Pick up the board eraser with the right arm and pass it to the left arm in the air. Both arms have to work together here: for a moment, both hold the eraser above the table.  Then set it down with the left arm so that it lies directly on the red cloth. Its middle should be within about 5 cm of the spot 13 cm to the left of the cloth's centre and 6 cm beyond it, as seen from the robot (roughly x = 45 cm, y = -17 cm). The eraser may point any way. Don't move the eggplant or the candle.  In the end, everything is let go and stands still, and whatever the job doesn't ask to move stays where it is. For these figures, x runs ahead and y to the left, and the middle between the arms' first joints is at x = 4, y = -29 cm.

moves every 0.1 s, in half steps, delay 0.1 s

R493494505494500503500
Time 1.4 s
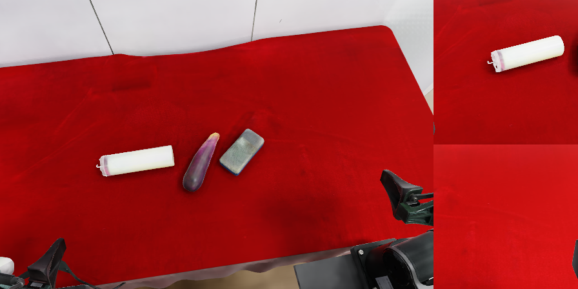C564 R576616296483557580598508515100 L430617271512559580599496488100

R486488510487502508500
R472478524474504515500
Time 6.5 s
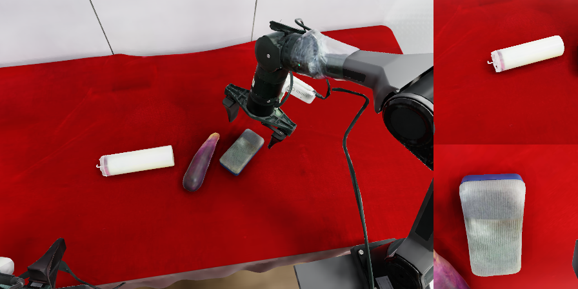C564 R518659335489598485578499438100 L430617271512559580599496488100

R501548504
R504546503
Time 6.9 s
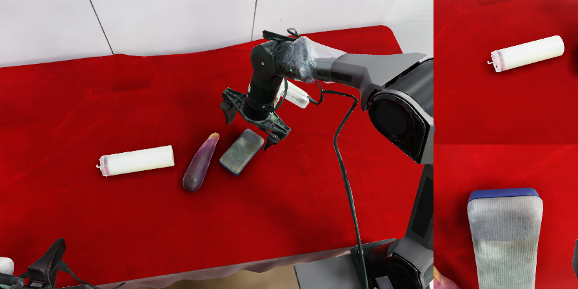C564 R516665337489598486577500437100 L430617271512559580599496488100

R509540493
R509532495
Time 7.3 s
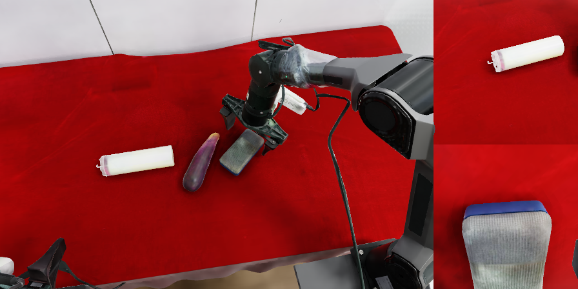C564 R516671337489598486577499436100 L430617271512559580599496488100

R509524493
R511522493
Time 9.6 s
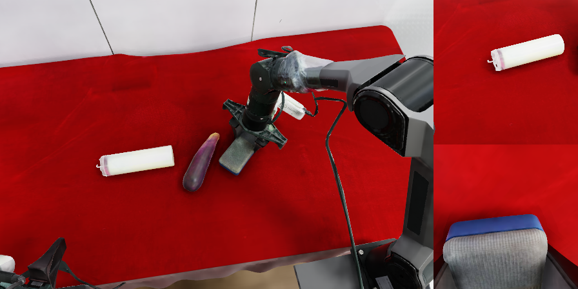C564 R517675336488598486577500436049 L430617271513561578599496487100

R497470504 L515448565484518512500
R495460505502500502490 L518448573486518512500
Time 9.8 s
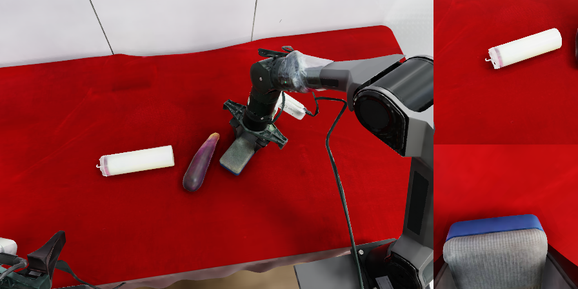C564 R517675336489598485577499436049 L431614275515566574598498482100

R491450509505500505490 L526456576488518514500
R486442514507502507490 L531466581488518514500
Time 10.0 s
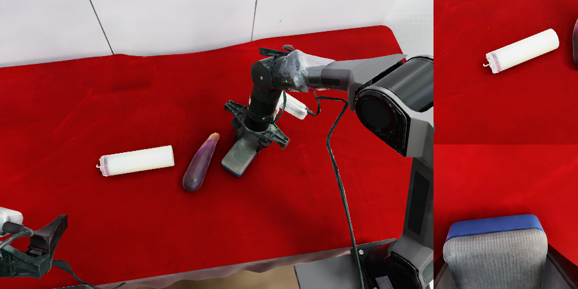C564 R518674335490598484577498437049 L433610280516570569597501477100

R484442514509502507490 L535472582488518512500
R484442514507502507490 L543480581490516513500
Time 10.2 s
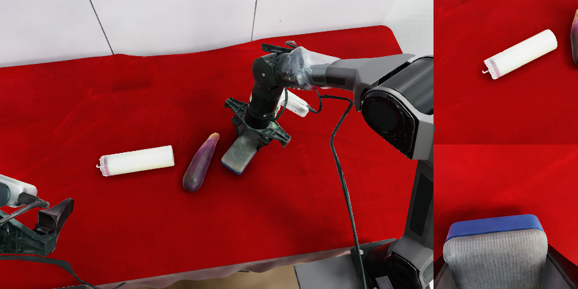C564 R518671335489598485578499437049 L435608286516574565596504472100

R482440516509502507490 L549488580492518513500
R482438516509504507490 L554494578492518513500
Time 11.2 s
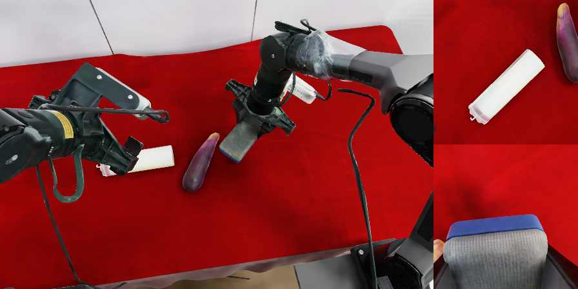C564 R517657337484598490576506435048 L457614313514587548583515447100

R463442517508510517490 L570534548497516510500
R463448517508510517490 L571538544497516510500
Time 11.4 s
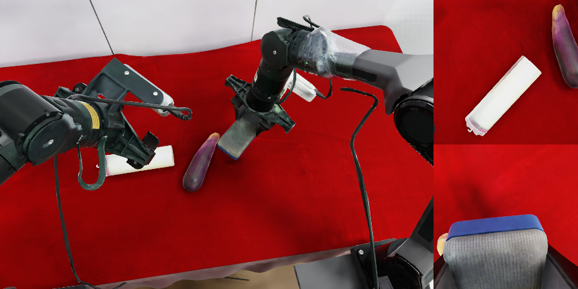C564 R516655338482598492575508434048 L463617317513588545580517443100

R461454519508510517490 L571542540499516510500
R461458521508510517490 L572544536499516510500
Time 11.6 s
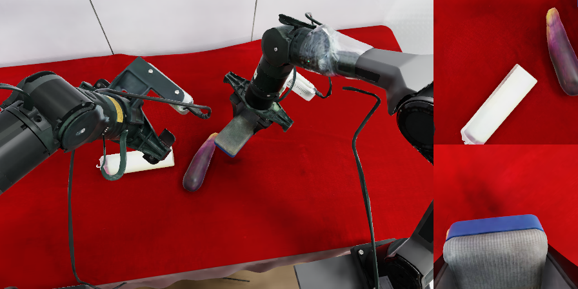C564 R514653338480598492573510433048 L468621320512590543577519439100

R460464525509512519490 L572546532499516510500
R460468525509512519490 L569544528499514508500
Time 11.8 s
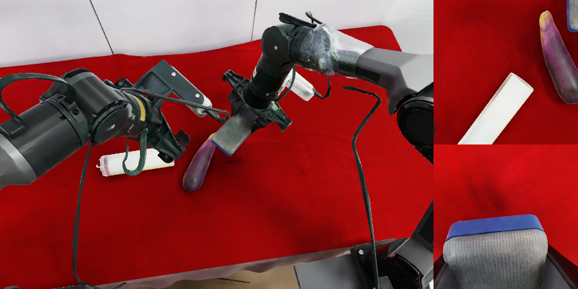C564 R513652338478597492572511432048 L473625323511591541573520435100

R462472527510512518490 L561540523499512506500
R466474524508510515490 L550532519499510504500
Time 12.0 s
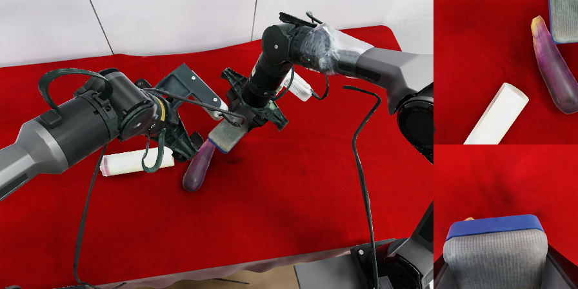C564 R511652339474596494570514430048 L479630324510591539569522431100

R471476522506510513490 L542526514501508504500
R473480520506508513490 L535522511501506504500
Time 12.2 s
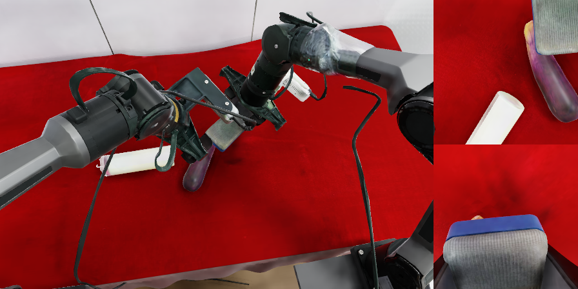C564 R510652340472596495569516429048 L482633325510592538567522429100

R473480520505508511490 L531518510502506502500
R475480521505508511490 L527514510
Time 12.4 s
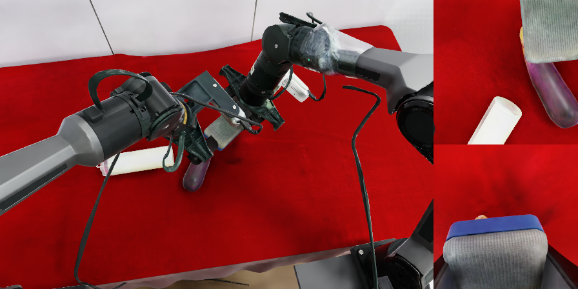C564 R509652341471596495568517428048 L484635326509592538565523428100

R475480519505506511490 L523510509502504500500
R475478519507506511490 L523508507
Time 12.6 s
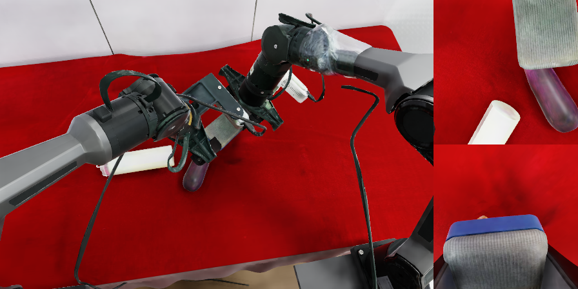C564 R509653341471595495567517428048 L486637326508592537564523427100

R475478519507506511490 L521508507502504500500
R475478519507506509490 L521508507
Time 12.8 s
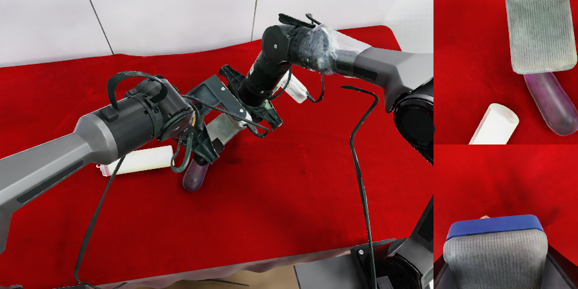C564 R509653341470595495566518427048 L487638326508593537563524426100

R477478517507506509490 L519506507
R479478517507504509490 L515502506
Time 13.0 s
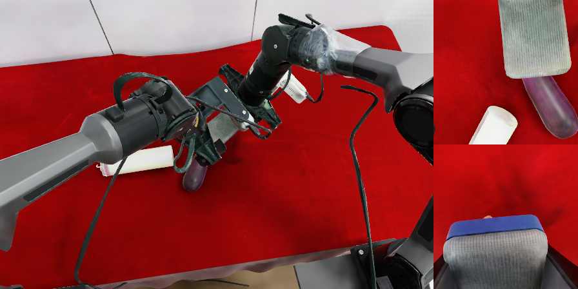C564 R508653341469595496566518427048 L488639326508593537563524426100

R480476515507504509490 L513498506
R480478513505504509490 L511498506
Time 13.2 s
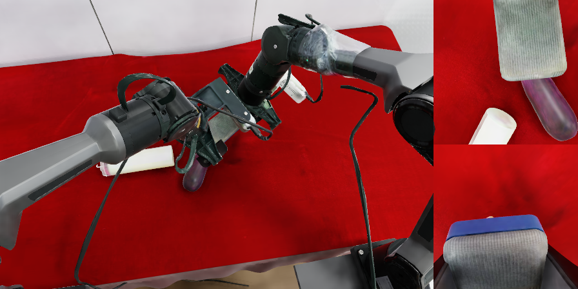C564 R508653342469595496565519427048 L488639327508593537562524426100

R482478514505504507490 L509496505
R482478512505504507490 L509496505
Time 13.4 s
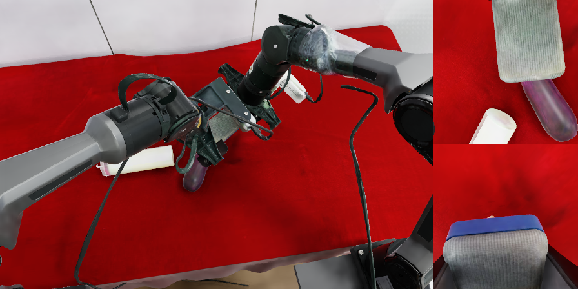C564 R508653342468595497565519426048 L488639327508593537562524426100

R484480512505504507490 L509496505
R487482508503502505490 L507498505
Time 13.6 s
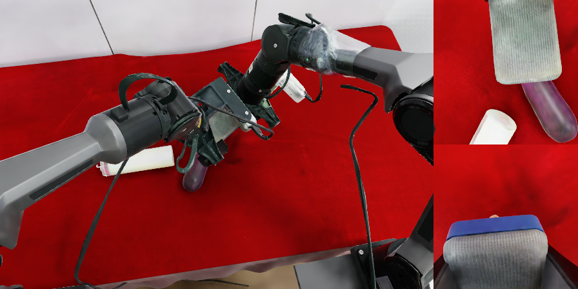C564 R507652343468595497564520426048 L489639327508592537563524426100

R491486505 L504500503
R495490503
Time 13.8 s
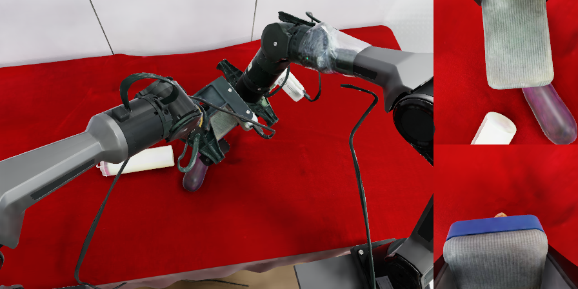C564 R506651344466594499563522426048 L489639327509592538563524426100

R498496500
hold
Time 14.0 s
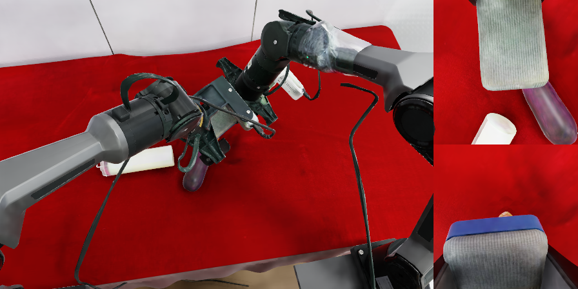C564 R506651344466594499563522426048 L489639327509592538563524426100

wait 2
L512516512
L523528523502496500500
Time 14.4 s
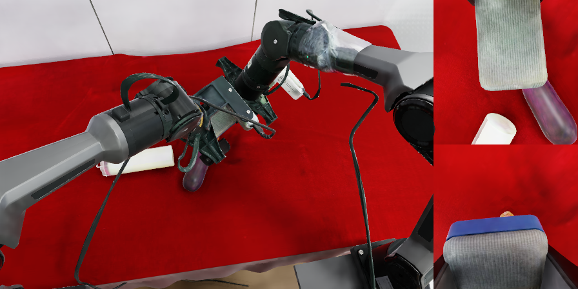C564 R506650344466594499563522426048 L489639327509592538563524426100

L529532526
L523530523502496498500
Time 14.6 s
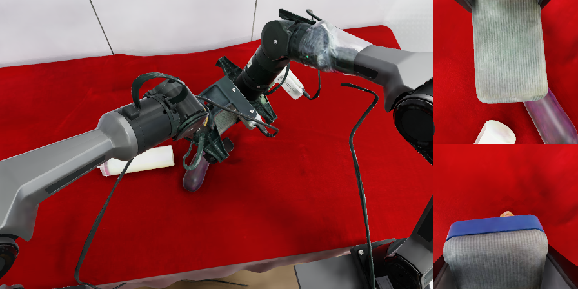C564 R506650344466594500563523426048 L492642329508592538563525427100

L515526520
L510522518
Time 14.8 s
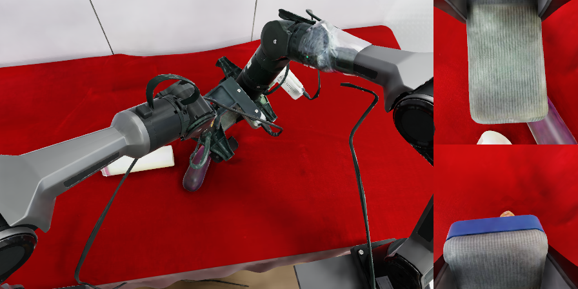C564 R506650344466594499563523426048 L493644331508592538564525427100

L506518515502498498500
L504516513
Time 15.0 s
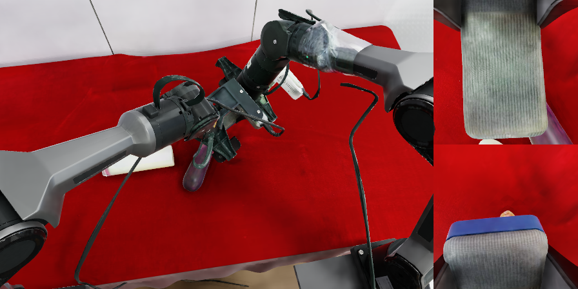C564 R506650344466594499563523426048 L495647332509592539564525427100

L501510510
L499510510
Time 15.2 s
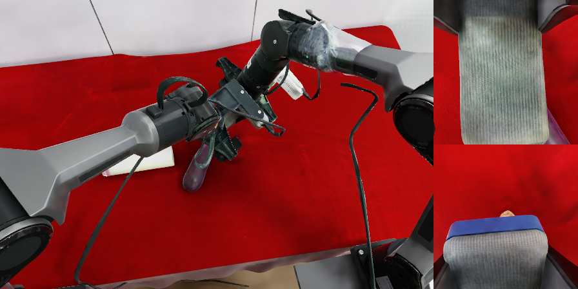C564 R506650344466594499563523426048 L495648333509592539564525428100

L499510510
L498514512
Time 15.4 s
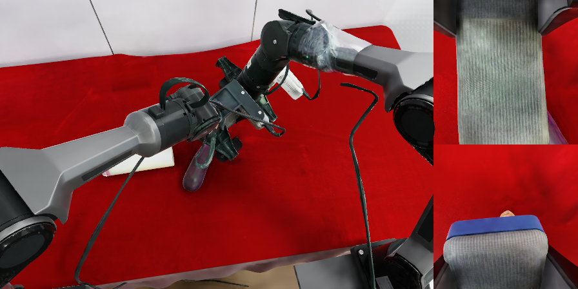C564 R506650344466594499563523426048 L495649333509592539564525428100

L499510510
L497506508500498498460
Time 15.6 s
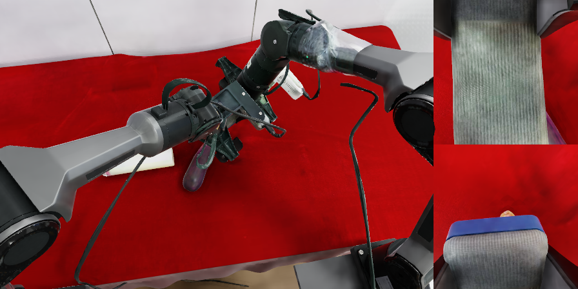C564 R506650344466594499563523426048 L496650333509592539564525427100

L495500507500498498460
L495498505500498500460
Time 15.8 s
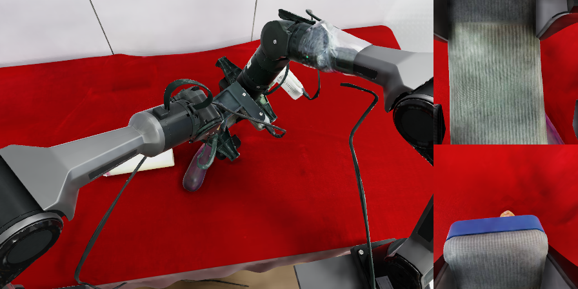C564 R506650344466594499563523426048 L496651334509591539564525427076

L494500503500498500464
L496500501500498500476
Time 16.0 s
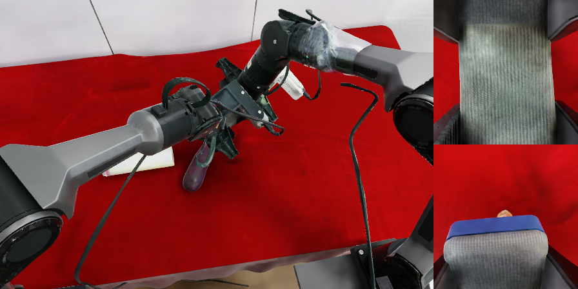C564 R506650344466594499563522426048 L496651334509591540564525428053

L496500501498498500479
L496500501498498500479
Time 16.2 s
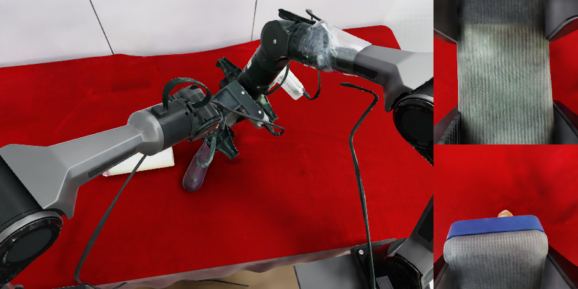C564 R506650344466594499563522426048 L496651334509591540564525428052

L496500501500498500479
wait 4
R500500500500500500540
R500500500500500500540
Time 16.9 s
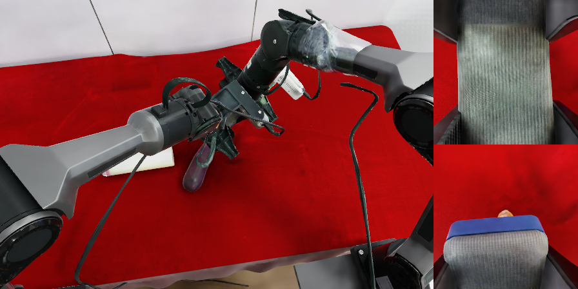C564 R506650344466594499563522426048 L496651334509591540565525428052

R500500500500500500540
R500502500500500500521
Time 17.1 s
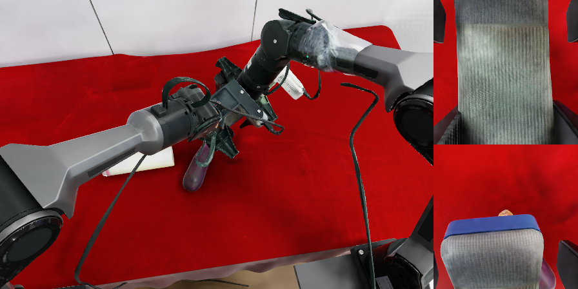C564 R506650344466594499563522426085 L495651335509591540566525429052

R500500500500500500507
R500500500
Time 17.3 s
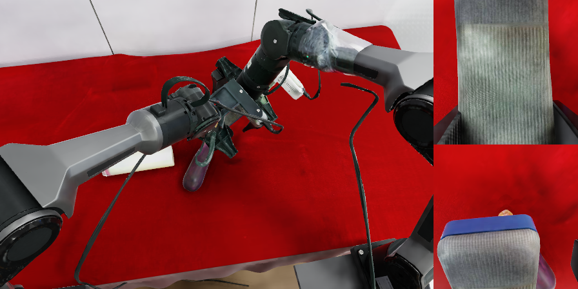C564 R506650344466594499563522426098 L495651335509591540566525429052

R500502500
R500500500
R514488504
R529476508
R552464507 L489500494
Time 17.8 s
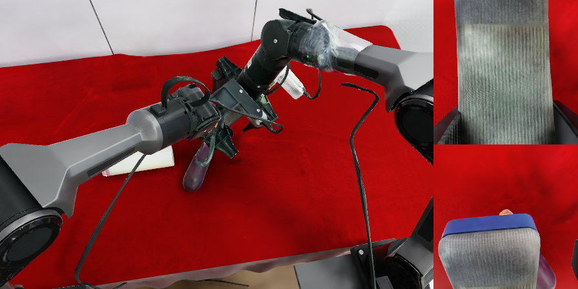C564 R506649344466594500563523426098 L495651335509591540566525429052

R570456506 L477500491
R569464499 L475500490
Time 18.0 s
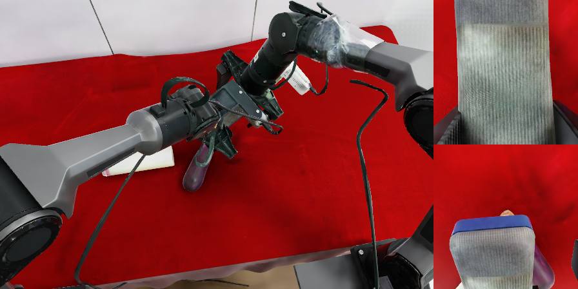C564 R510646346465594501562524426098 L494651334508592539565525428052

R574472488 L459498502499510496490
R580476479 L442500512497520494490
